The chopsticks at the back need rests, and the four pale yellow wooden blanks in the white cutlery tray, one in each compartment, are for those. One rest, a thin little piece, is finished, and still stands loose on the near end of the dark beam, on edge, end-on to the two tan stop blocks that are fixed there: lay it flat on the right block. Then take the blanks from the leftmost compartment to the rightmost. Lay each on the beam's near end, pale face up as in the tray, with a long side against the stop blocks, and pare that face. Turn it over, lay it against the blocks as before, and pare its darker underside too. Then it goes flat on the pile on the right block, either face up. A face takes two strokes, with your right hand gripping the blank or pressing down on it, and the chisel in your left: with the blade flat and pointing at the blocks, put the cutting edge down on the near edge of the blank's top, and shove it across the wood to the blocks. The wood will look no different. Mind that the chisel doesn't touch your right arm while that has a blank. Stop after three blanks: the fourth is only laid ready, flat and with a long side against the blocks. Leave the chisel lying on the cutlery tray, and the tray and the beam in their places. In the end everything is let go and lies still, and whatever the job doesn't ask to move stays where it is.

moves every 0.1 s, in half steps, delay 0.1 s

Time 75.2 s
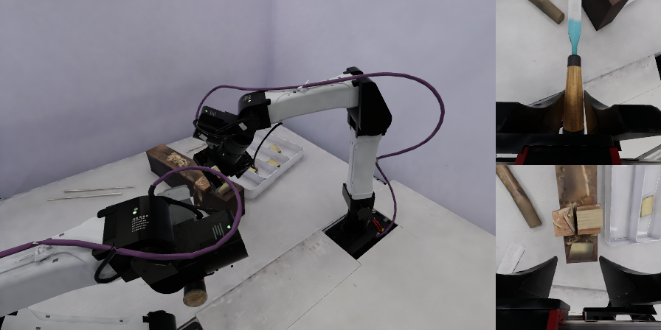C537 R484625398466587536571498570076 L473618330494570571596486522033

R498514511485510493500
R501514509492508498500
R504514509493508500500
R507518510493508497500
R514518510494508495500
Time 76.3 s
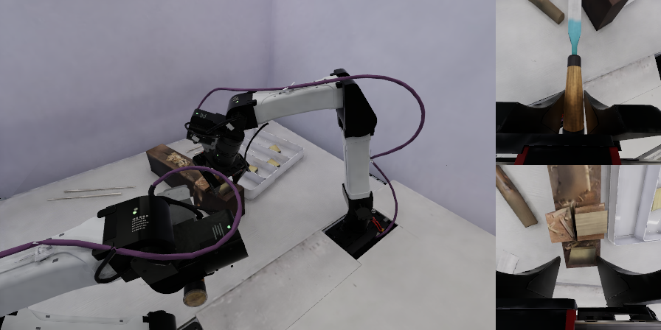C537 R483629398472591530573500569070 L473618330494570571596486522033

R510504508498506497500
R509504503498504497500
R507502500
R506502498
R507500500
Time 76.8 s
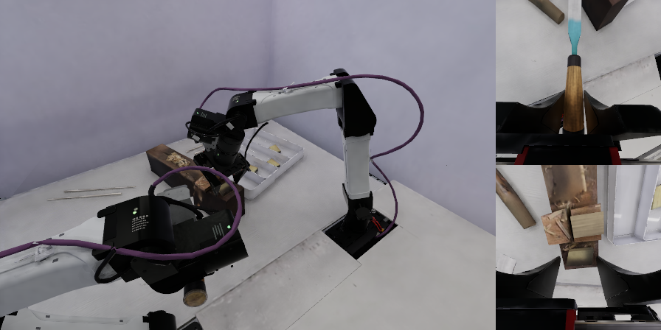C537 R483630399473592529574501567070 L473618330494570571596486522033

R507500500
R504500499
hold
hold
hold
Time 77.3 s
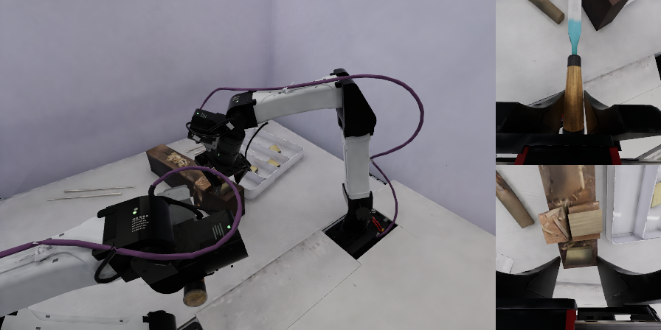C537 R484630399474592529575500567070 L473618330494570571596486522033

hold
R500498500500500500466
R500498500500500500466
R500498500500500500475
R498498501500500500487
R498498501500500500487
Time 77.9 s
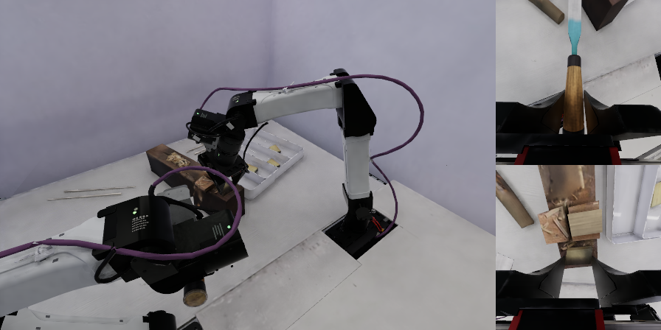C537 R484630399474592529575500567050 L473618330494570571596486522033

R498498501500500500487
L497500499499496498490
R497498499
R500494500501500502490 L515496497501492494490
R504488502503502501490 L534496493502488489490
R506478501506502501490 L579492494502494492490
R507468500507502503490 L618486499501500494490
R496470501506498505490 L647478515501492494490
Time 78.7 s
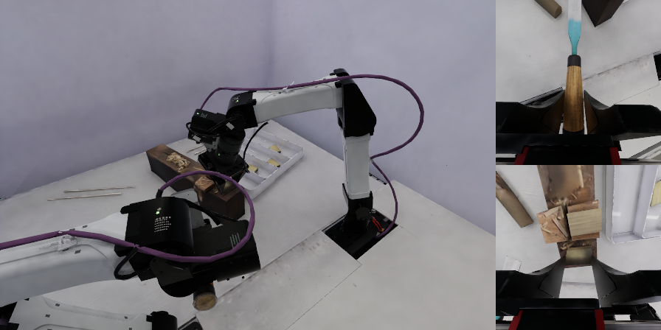C537 R485630399476592529575499566050 L479619329492571570596486525033

R485472503503496508490 L660478528503484493490
R477480509501496509490 L660478555502466492490
R474486511500494507490 L651480578501452494490
R475494510501494504490 L627476597500442493490
R476502511 L606480602499440496490
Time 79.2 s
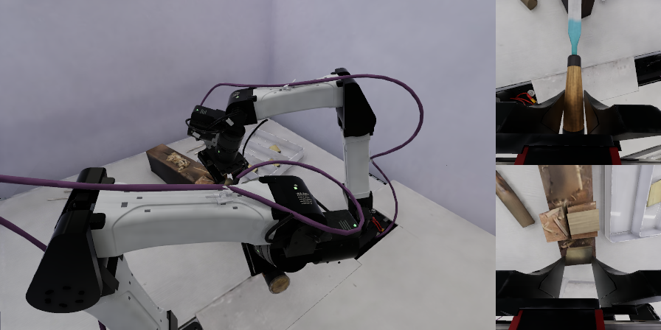C537 R484628400475592529575499566050 L510618338480572567591489540033

R478500508 L563488581499454498490
R482496505501496504490 L528490561497468499490
R481490504502496506490 L493490539497478502490
R481488504500496507490 L476486529496484505490
R482488502502496506490 L476488519496490505490
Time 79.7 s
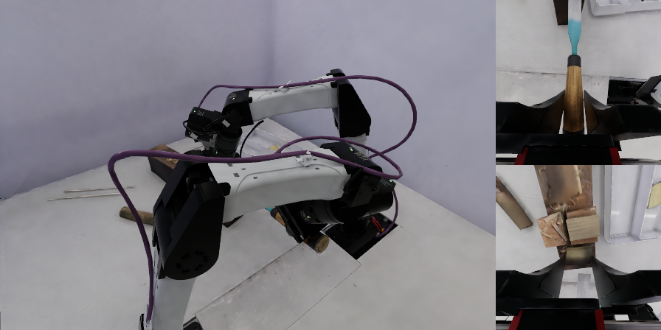C537 R484630401477593529575498566050 L525618354467572561577484561033

R484490501502496506490 L480492506496494505490
R486490500502496506490 L484494499496498505490
R488494501 L488494494496498505490
R491496501 L488494494496498505490
R493496500 L488492494496498505490
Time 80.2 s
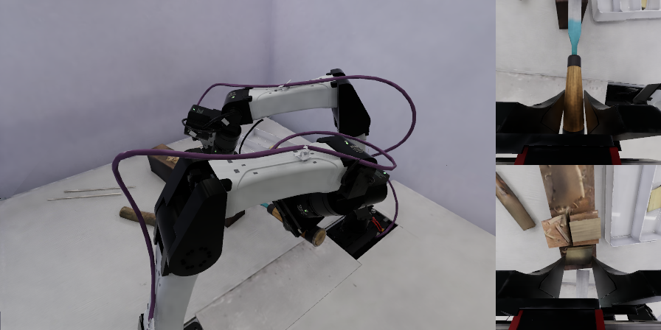C537 R482629401475592529574499567050 L523617356465572559575484564033

R496498501 L488492494496500505490
L489494495
L493496497
L494496499
L497496499
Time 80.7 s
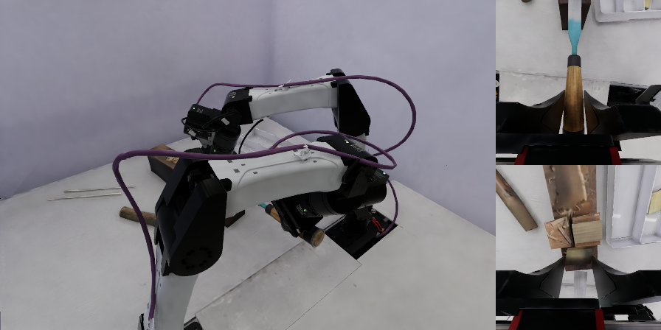C537 R481628401473592529574500568050 L522617355463572558575487564033

hold
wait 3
R497502502 L499498506
R490502507500498500490 L497496509
R486504512 L493496517500500500490
R481506515 L490494524500498500490
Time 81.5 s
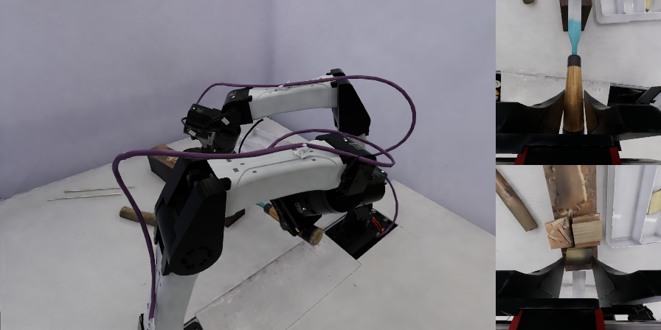C537 R481628402473592529573500568050 L521617356462573558575487565033

R486510512 L491494523
R491510508 L494494519502498499490
R492510506501502502490 L500498510
R492508506 L505498507
R491514504 L508498504
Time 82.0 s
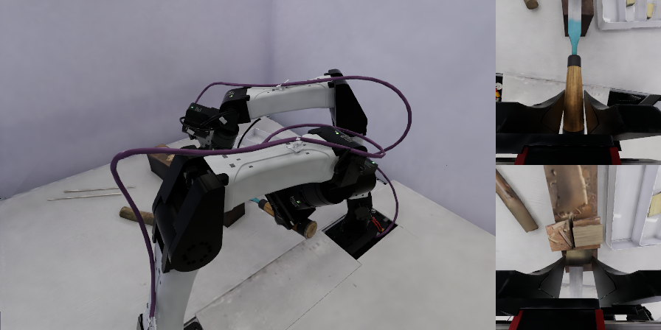C537 R480629402474592528573500568050 L519616359460573556573488567033

R491520504502502506490 L509500506503502498490
R495522503502502503490 L509506506
R499522503501502502490 L509514506
R498508504 L506516505
R496502505 L504520502
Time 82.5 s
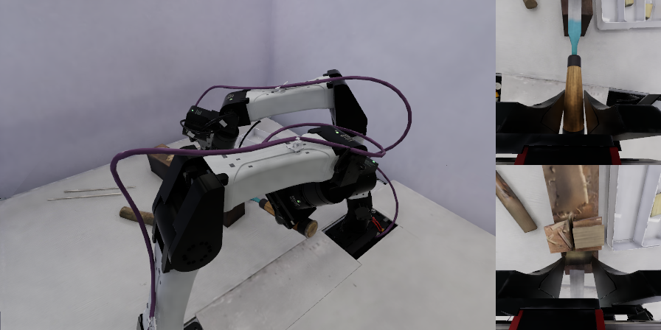C537 R480630402474592528573500568050 L519616359461573556573487567033

R496502505 L501518502
R496502505 L498516501
R496502505 L501510502
R496502505 L501508502
R496502505 L500508500
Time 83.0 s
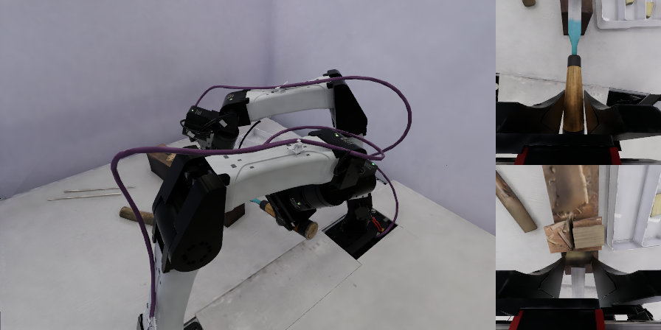C537 R480630402474592528573500568050 L519617359461573556573487567033

R496502505 L500508500
R496502505 L500506500
R498502504
R498502504 L501496502
R498502504 L500494500
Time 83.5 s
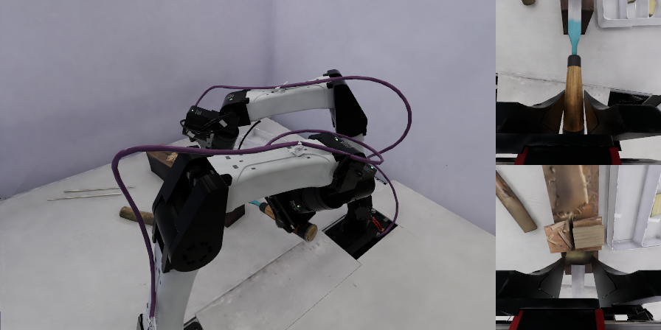C537 R480630402474592528573500568050 L519619360461573556573487567033

R498502504 L498494501
R498502504 L497492499
R498502504 L498492501
R497502502 L501498502
R498502504 L503506505
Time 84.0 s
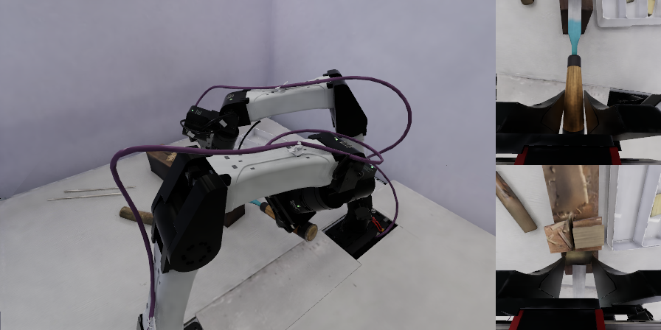C537 R480630402474592528573500568050 L519619360461573557573487567033

R498502504 L501516502
R497502502 L498522501499502503490
R497502502 L493518507
R497502502 L490510517500504500490
R497502502 L485504527
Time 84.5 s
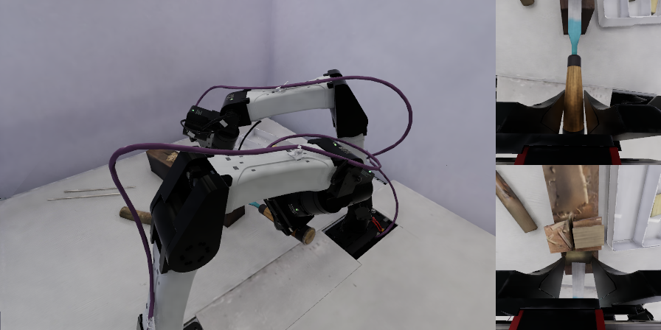C537 R480630402473592528573501568050 L519621360461572557574488566033

R498502504 L477504540502502496490
R497502502 L474504540502500496490
R498502504 L476504536504498495490
R497502502 L484498526506496498505
R497502502 L485492520507496503500
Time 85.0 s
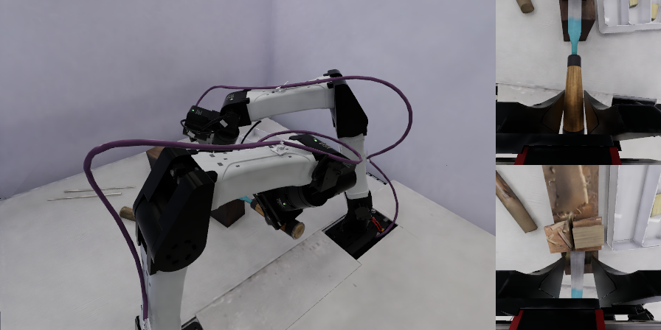C537 R480630402473592528573501568050 L514622364462573557574487566033

R498502504 L485484525511494509500
R497502502 L484476526515494514500
L489474527516494513500
L493474529518494512500
L496482522515492511490
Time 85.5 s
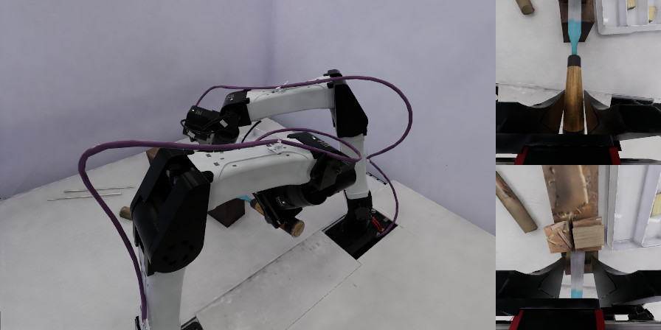C537 R480630402473592528573501568050 L513620364462572558574486566033

L500490514512492511490
L508490497505494511490
L515490480498496508490
L523484470495500506490
L532482466490500500490
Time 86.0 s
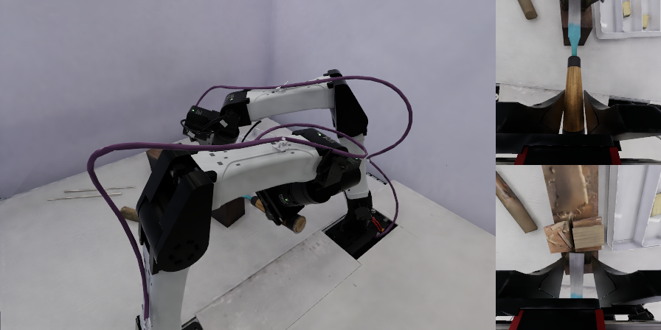C537 R480630402473592528573501568050 L514617363460570559573486566033

L531486474492500498490
L526496485492498498490
L516508489493498500490
L513514491491496501490
L513516491493496500490
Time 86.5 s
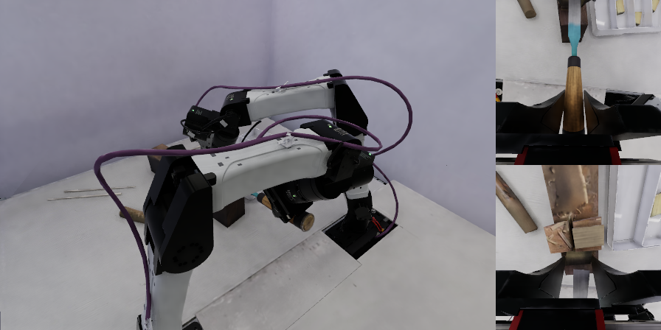C537 R480630402473592528573501568050 L517612361462570560575485565033

L513516491493496500490
L514518493493496500490
L514516493493496500490
L514516493493498500490
L510510493
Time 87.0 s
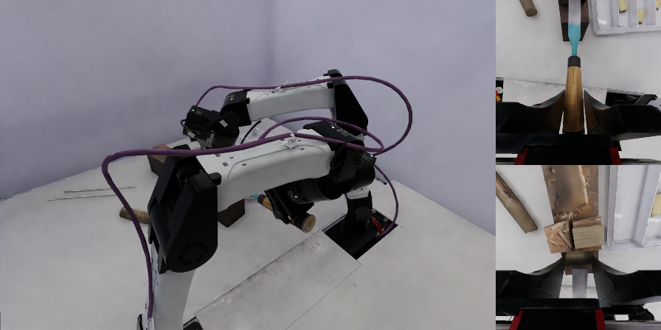C537 R480630402473592528573501568050 L518613361461571559574486566033

L504502495
L499498498
hold
hold
hold
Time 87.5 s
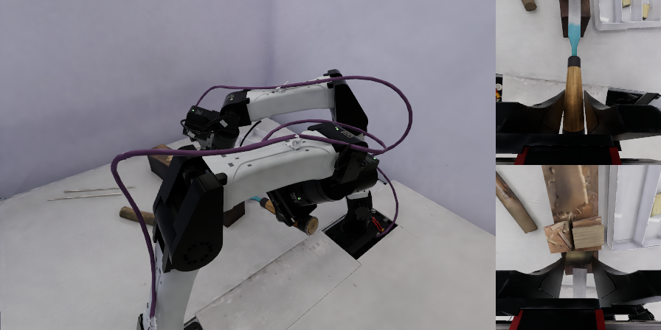C537 R480630402473592528573501568050 L519614360461572557574487566033

L495500503
L495502506
L495514506502500499490
L496526508
L495532503
L492528503500502500490
L489514512
L483506521503506498490
L476500531504504495490
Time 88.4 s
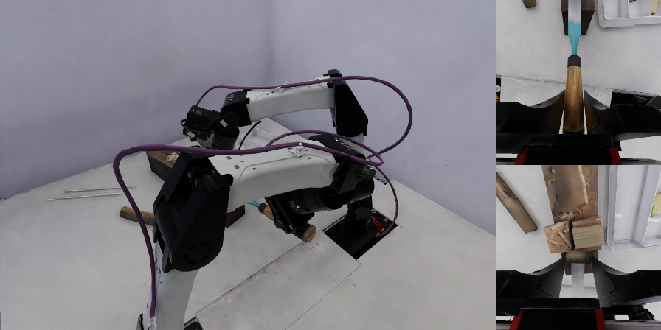C537 R480630402473592528573501568050 L518620359460572556574490566033

L467496540505504494490
L467492540505500494490
L471494535505500494490
L479488522508498497490
L480484514511498502490
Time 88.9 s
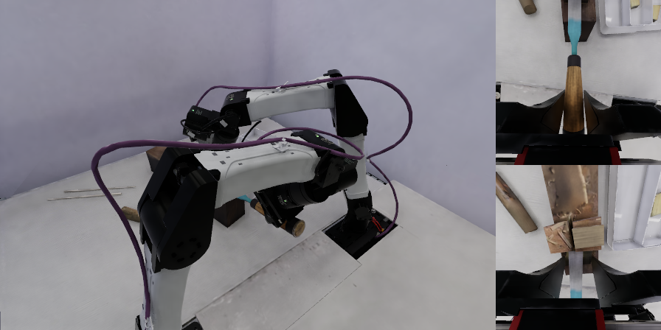C537 R480630402473592528573501568050 L514620364460573556574489567033

L486480512512498506490
L492476510515498507490
L494476509513498505490
L492476510513496505490
L503478491510498508490
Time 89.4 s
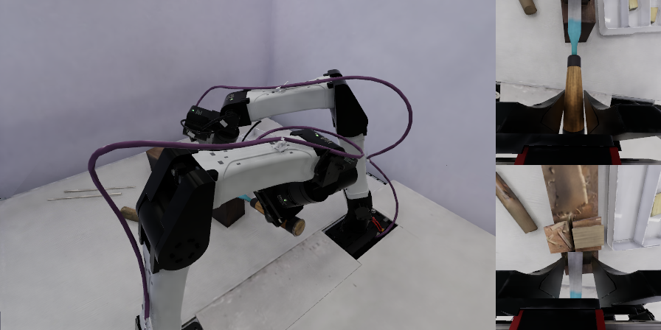C537 R480630402473592528574501568050 L513619364460572556573488567033

L518478473507500507490
R498502501 L530478452507508507490
R498500501 L534480440506512508490
R508498494503500501490 L518482424506524505490
R518494488503502501490 L507482415508534504490
